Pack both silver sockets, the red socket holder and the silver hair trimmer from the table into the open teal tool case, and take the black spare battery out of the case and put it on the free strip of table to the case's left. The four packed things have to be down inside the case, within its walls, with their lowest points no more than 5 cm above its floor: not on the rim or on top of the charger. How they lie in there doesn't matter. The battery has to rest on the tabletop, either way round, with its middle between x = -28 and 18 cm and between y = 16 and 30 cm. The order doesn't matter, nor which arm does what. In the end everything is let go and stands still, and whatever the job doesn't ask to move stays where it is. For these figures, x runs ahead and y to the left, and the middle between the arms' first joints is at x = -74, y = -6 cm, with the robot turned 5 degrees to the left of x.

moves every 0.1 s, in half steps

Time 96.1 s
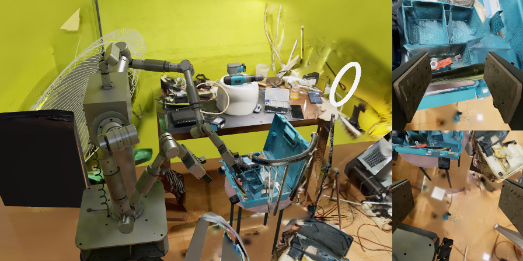C534 R510763552552582523540500408075e428778510 L556810613556582488513478403046e486695691

hold
hold
hold
hold
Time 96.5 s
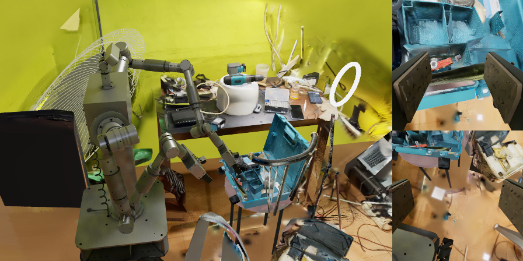C534 R510763552552582523540500408075e428778510 L556810613556582488513478403046e486695691

hold
hold
hold
hold
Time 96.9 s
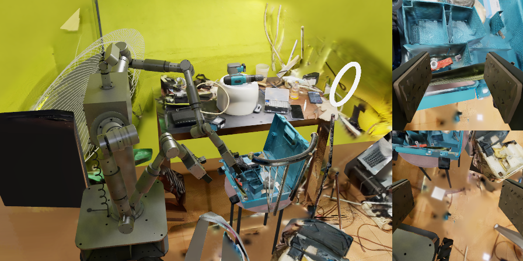C534 R510763552552582523540500408075e428778510 L556810613556582488513478403046e486695691

hold
hold
hold
hold
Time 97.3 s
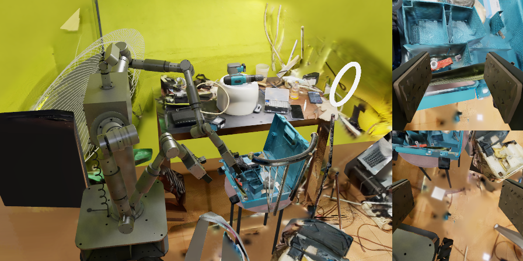C534 R510763552552582523540500408075e428778510 L556810613556582488513478403046e486695691

done
